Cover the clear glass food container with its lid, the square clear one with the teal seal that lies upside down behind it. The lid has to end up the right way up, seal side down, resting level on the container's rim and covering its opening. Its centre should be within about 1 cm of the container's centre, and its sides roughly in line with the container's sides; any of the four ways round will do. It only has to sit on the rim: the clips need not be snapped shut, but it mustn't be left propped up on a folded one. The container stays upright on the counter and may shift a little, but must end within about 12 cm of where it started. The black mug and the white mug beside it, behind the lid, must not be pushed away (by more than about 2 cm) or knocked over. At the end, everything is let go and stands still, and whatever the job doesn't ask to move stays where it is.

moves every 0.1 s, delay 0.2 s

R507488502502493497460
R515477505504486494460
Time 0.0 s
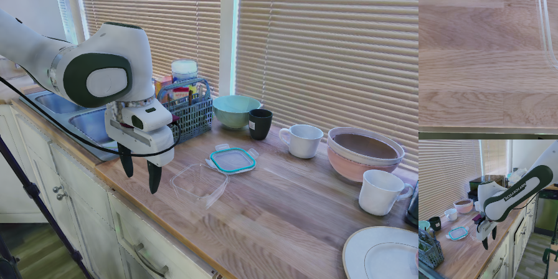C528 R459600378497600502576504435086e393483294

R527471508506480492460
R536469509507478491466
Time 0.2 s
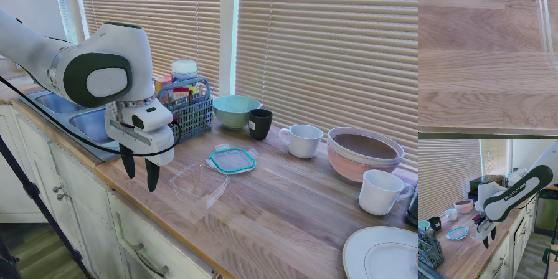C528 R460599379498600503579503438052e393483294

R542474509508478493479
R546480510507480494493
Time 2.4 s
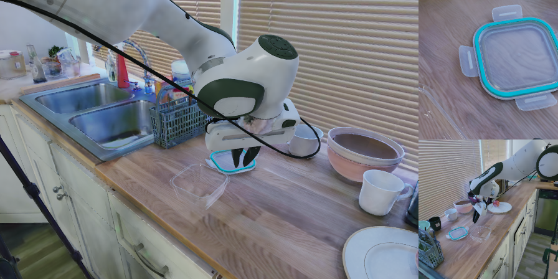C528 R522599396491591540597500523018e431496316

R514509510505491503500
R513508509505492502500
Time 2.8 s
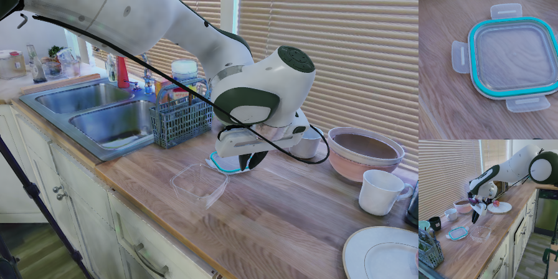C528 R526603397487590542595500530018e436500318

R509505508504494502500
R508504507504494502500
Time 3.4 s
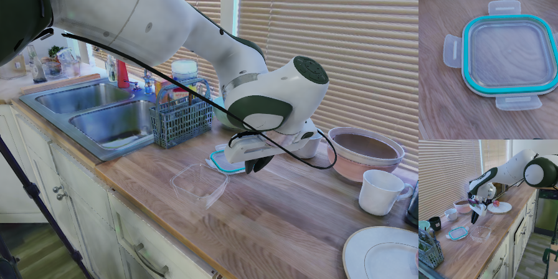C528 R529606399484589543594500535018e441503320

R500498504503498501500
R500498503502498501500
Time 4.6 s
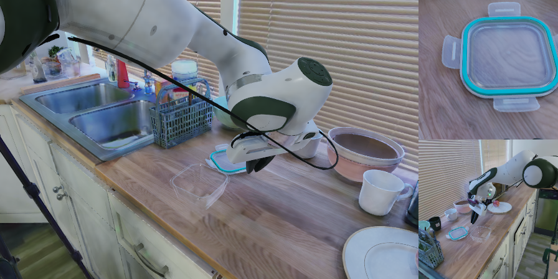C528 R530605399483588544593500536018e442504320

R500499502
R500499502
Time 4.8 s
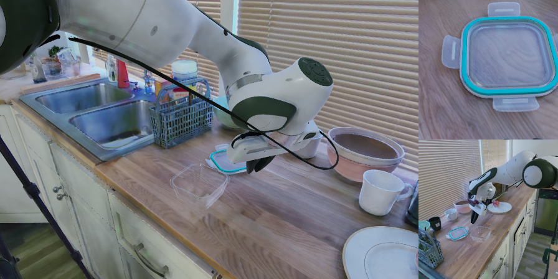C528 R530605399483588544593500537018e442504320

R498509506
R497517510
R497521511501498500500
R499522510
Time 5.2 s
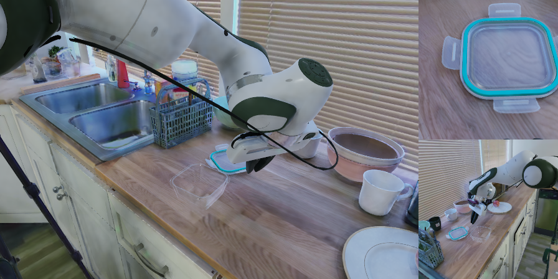C528 R529607400481588544593501537018e442505320

R502519509
R503514507
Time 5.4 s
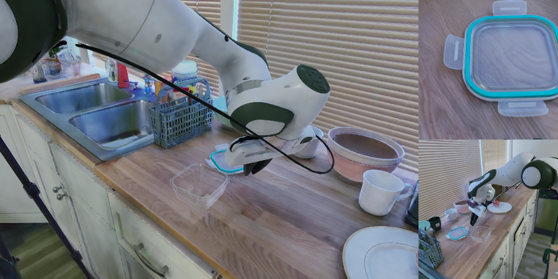C528 R528610401480588544592502538018e443506321

R503510507
R503508507
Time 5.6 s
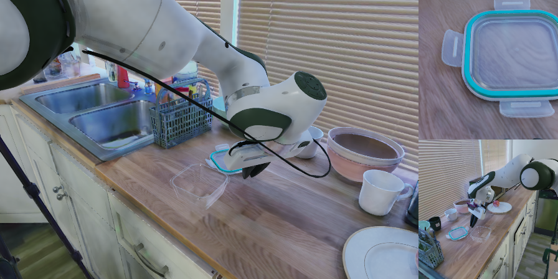C528 R528613402480588544592502539018e444507322

R503506507
R502505509
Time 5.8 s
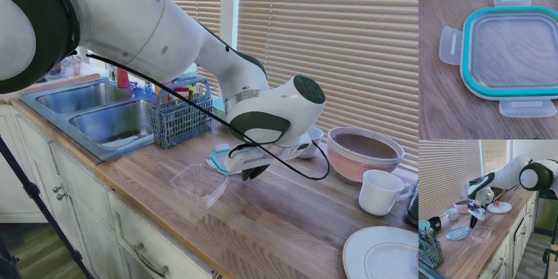C528 R527614402480588544592502539018e445508322

R501504510
R500503511
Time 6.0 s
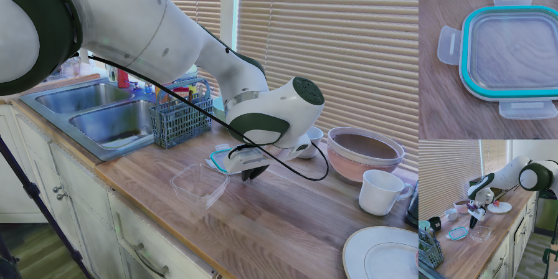C528 R527615403480588544592502539018e445508322

R501502509
R502501507
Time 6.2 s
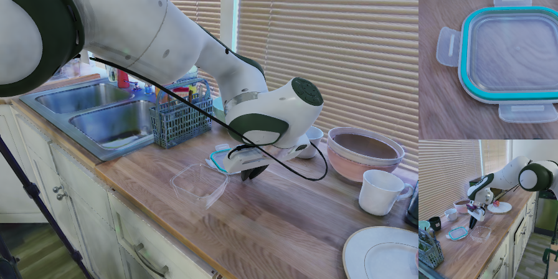C528 R527615404480587544592502539018e445508322

R502501505
R503501504
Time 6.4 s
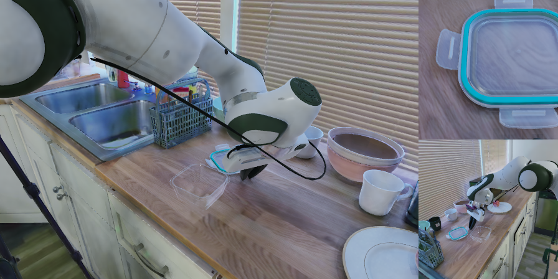C528 R527615405480587544592501539018e445508323

R502502504
R502502504
R502502504
R502502504
R502501504
R502501503
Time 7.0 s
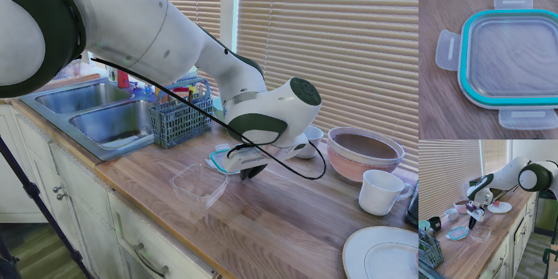C528 R527615405480587544592501539018e445508323

R501501502
hold
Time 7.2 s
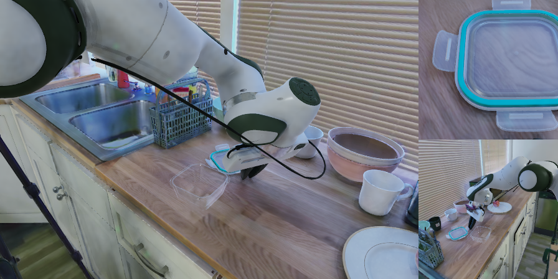C528 R527615406481587545592500539018e445508323

R500501503
R498501507
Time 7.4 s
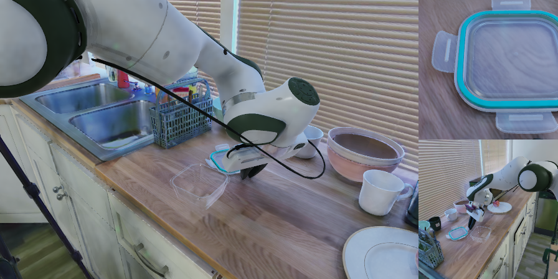C528 R527615406481587545592500539018e445509323

R497500509
R497499509
R498497509504501502500
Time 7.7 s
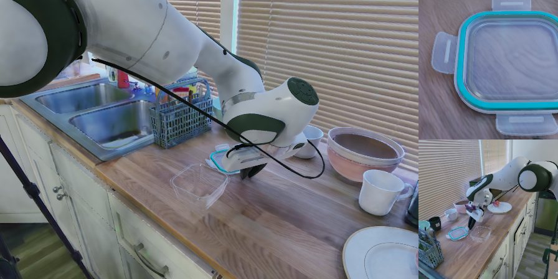C528 R527615407481587545592500539018e445509323

R498495508509501504500
R499495507514501506500
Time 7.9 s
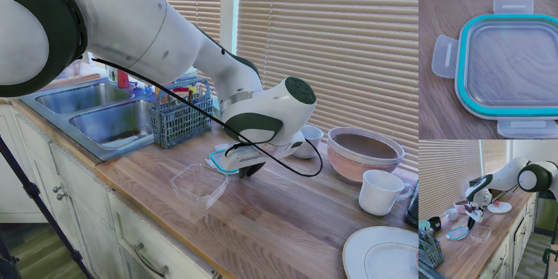C528 R526615408481587545592500539018e445509324

R500495504517500508500
R499497501518499509500
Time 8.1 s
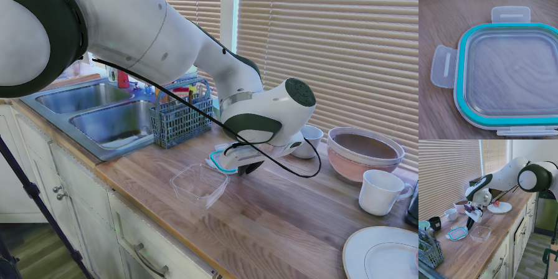C528 R526614411480584551593500538018e446509323

R497497500518498509500
R497498500513498506540
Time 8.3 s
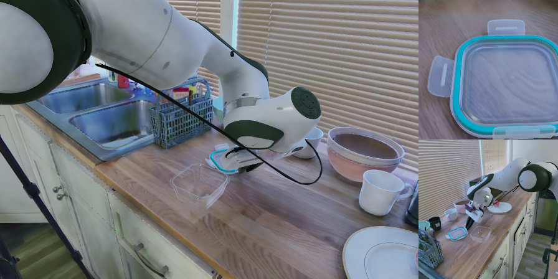C528 R526614411477578558593500537018e448510321

R497497501507498503540
R497497502504498502534
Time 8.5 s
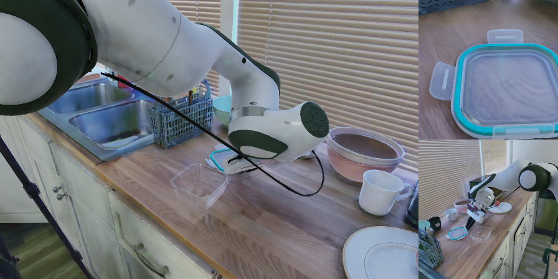C528 R526614411474572564593500537033e449511320

R496495503502498501515
R496496502502498501505
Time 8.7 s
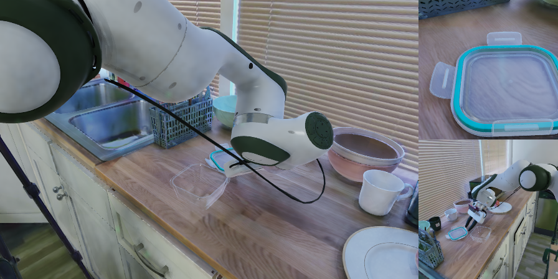C528 R526614411474571566593500537062e450511319

R497497500
R498497498
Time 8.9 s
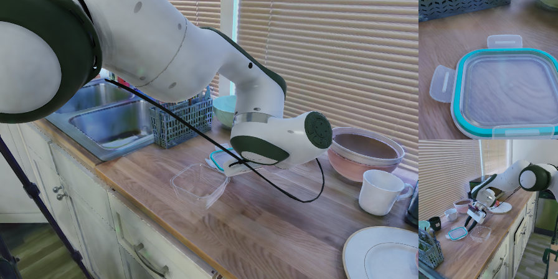C528 R526614412474570566593500537067e450511319

R498497498
R498497498
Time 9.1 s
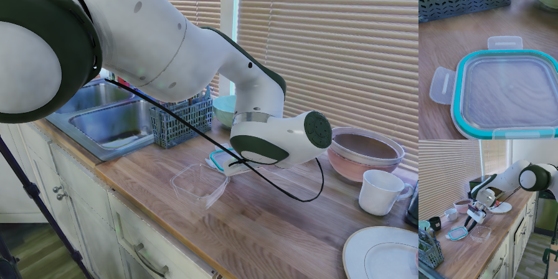C528 R526614412474570566593500537067e450511319

R498497498
R498498498
R499498498
R499498499
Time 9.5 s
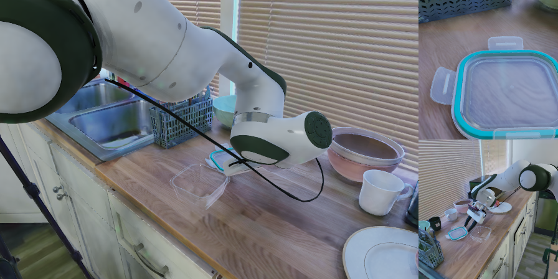C528 R525614412473570566592500538067e450511319

hold
hold
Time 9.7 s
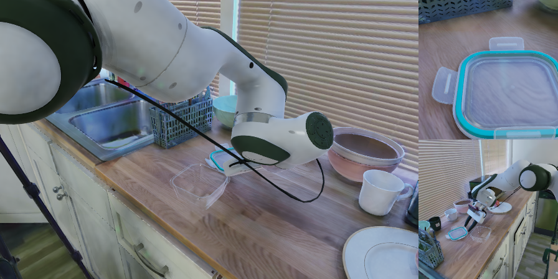C528 R525614411473570566592500538067e450511319

hold
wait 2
R498499502
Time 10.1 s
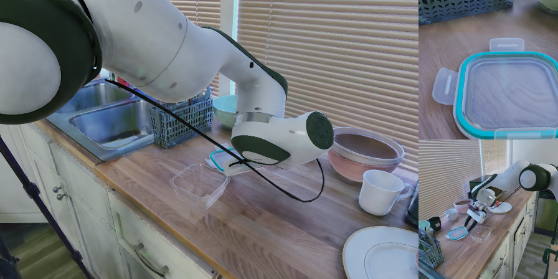C528 R525613412472570566592500538067e450511319

R497499505
R496499508
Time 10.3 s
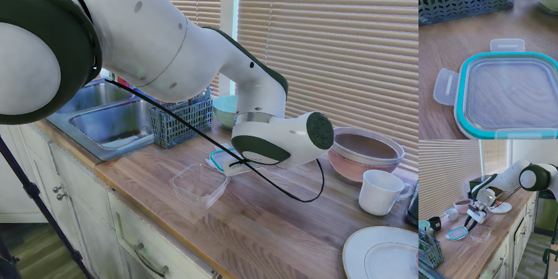C528 R525613412472569566592500539067e450511319

R496499509
R497499509
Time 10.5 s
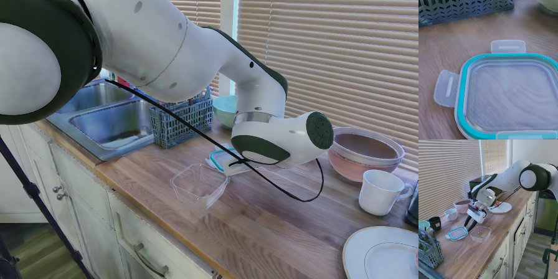C528 R524613412472569567592500539067e450511319

R498500508
R499501507
